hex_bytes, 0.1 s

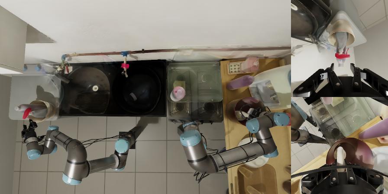R 654 1219 -50, -1 100 0, 52 0 85, 28. L -1069 1198 -109, -59 41 70, -75 4 -66, 63. Camera 1531, -9 99 8, 100 9 0

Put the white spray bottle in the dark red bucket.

8037F9824800800800FF0800800800800800800464
